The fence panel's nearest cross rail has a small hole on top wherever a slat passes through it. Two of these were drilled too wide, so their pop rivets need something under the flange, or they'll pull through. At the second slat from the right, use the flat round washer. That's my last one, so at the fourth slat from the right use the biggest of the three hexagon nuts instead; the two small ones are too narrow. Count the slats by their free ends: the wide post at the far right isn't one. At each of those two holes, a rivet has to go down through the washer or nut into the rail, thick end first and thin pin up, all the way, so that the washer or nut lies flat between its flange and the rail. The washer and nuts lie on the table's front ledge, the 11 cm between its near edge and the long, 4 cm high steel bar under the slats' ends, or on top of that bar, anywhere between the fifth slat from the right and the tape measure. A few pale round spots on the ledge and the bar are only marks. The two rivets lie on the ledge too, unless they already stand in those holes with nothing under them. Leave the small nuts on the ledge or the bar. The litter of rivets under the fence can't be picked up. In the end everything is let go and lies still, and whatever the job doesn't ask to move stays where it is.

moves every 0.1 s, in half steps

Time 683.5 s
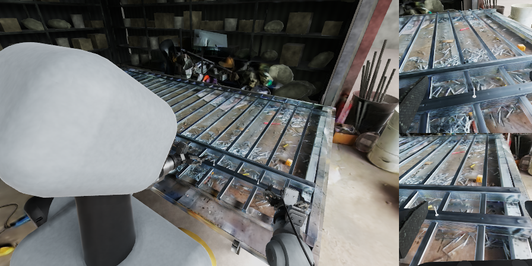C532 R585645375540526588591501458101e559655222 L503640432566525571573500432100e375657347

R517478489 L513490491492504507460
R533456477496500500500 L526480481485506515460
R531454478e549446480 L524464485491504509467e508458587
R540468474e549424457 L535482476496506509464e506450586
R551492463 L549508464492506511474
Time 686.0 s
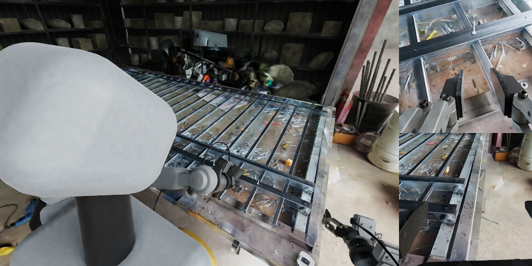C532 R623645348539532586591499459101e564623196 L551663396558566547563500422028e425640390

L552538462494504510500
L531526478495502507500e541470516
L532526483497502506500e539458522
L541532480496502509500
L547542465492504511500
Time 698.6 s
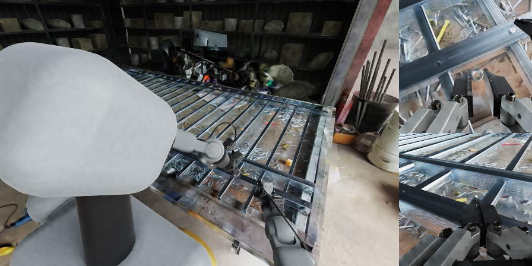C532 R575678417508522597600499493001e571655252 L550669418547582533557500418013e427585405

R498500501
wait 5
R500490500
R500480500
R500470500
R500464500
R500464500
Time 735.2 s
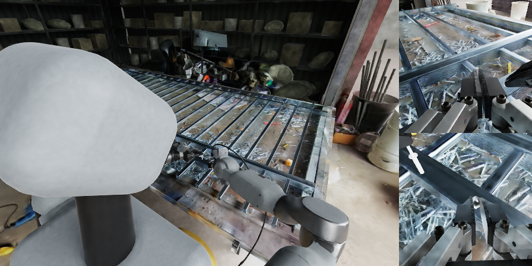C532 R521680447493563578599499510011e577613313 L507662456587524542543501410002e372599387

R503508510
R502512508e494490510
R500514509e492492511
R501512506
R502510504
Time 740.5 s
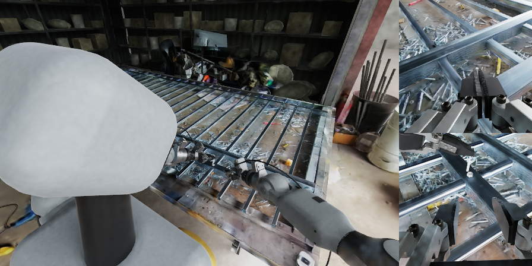C532 R536665421462549579590499544039e595603280 L524667451582542539542501409002e383600394

L506502503
L507498508499500503499
L504498507
L503496505
L502498504
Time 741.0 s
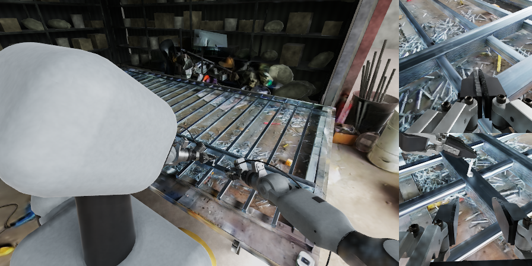C532 R536665421462549579590499544039e595603280 L525668452581544539542502409002e384600394

L502498504
L502496504
L501496502
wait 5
L501498502
L498504501
L498508501
L497512499
L496514497
L496514497
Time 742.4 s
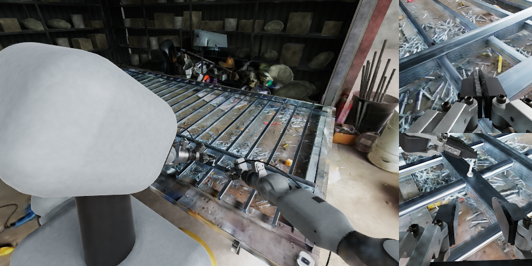C532 R536665421462549579590499544039e595603280 L524668452581544539543501409002e384600395

L497516499
L499516498
L499514498
L499510498
L497510499
L497514499
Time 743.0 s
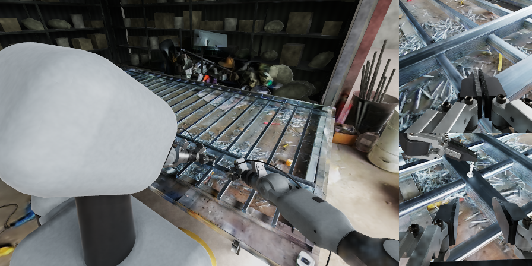C532 R536665421462549579590499544039e595603280 L525670452581543539542501409002e385601395

L497514499
L496514497
L496514497
L495514498
L496514497
L496514497
L496514497
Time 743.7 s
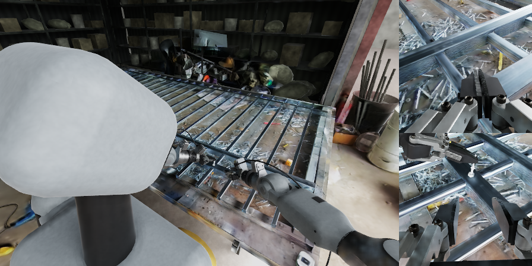C532 R536665421462549579590499544039e595603280 L525671452581543539542502409002e385601395

L499510498
L502506499
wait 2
L504498498
L504498500
L502502499
L502504499
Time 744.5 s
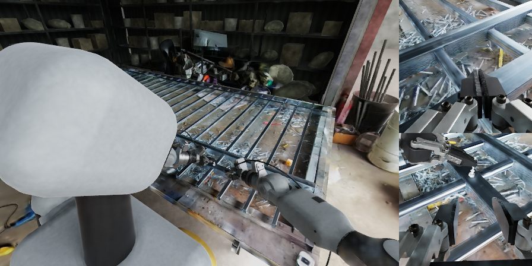C532 R536665421462549579590499544039e595603280 L525673452581544539543502410002e386601395

hold
L500500500
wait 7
L500502500501500497499
L497502499503500494499
L496504497505500488499
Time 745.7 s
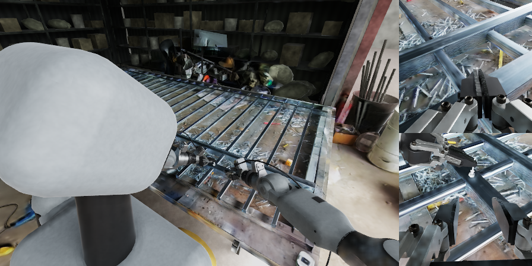C532 R536665421462549579590499544039e595603280 L525673452582541539542502409002e385602395

L495504498506500485499
L495506498506500485499
L496506497507500487499
L497506499505498488499
L497506499504498491499
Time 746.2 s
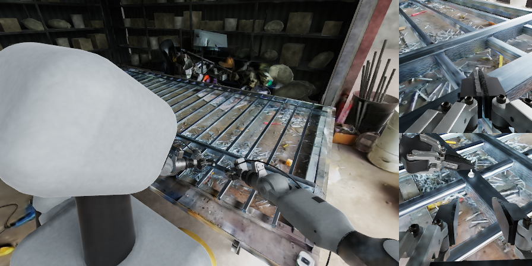C532 R536665421462549579590499544039e595603280 L524674452586530541543501410002e385606394

L498504501503500494499
hold
hold
hold
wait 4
L500502500500500500519
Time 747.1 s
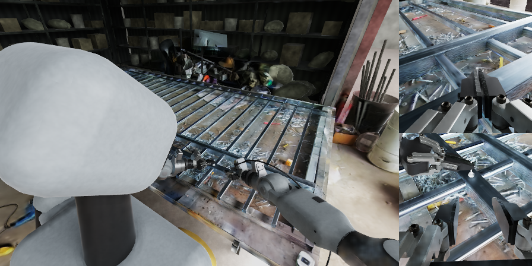C532 R536665421462549579590499544039e595603280 L523674452587527541543502410003e385607394

L500502500500500500519
L500500500500500500516
L501494502500500500506
L501494502
L501492502
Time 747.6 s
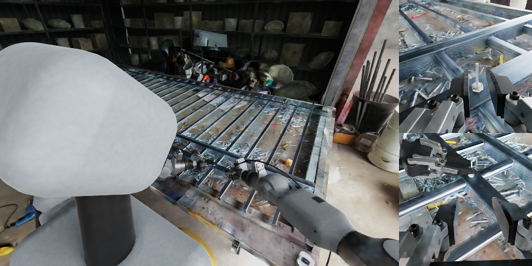C532 R536665421462549579590499544039e595603280 L523675452587528541543502410018e385607394

L502494499
L502496499
hold
L488488495
L476478490
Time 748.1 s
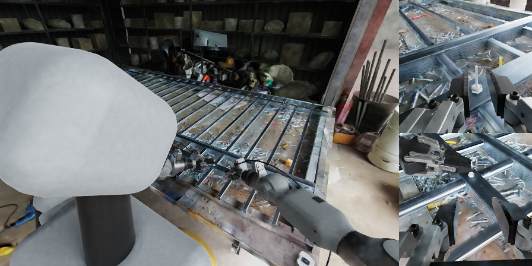C532 R536665421462549579590499544039e595603280 L522673451587527541543501410018e383606393

L460464481502500499508
L452456471500500500508
L453458473500500500510
L463460474500502500506
L480480484
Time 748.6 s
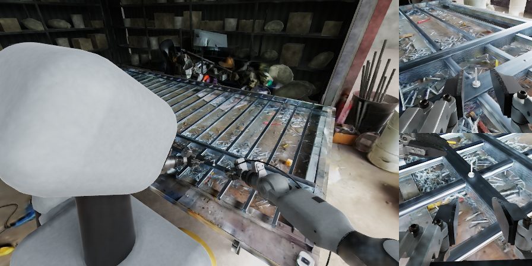C532 R536665421462549579590499544039e595603280 L511664446587527542543502410028e372600387

L494492494
L502500495
hold
hold
hold
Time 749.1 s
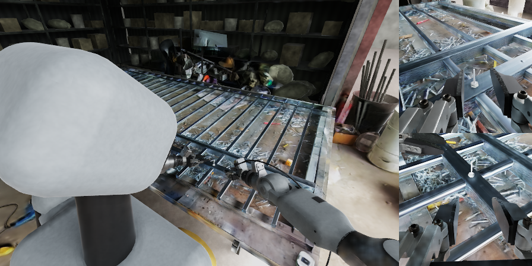C532 R536665421462549579590499544039e595603280 L511663445587527541542501409028e371600386

hold
hold
hold
hold
hold
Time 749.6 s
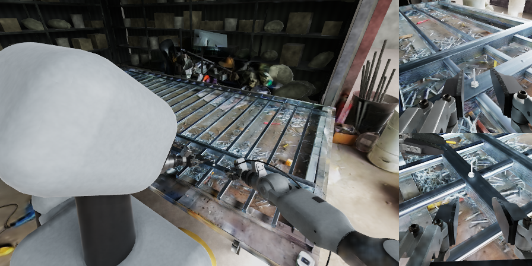C532 R536665421462549579590499544039e595603280 L511663445587527541542502409028e371600386

hold
hold
hold
hold
hold
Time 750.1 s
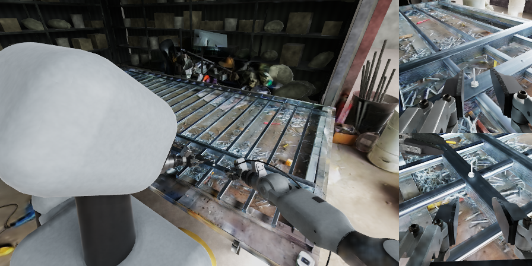C532 R536665421462549579590499544039e595603280 L511663445587527541542502409028e371600386

done
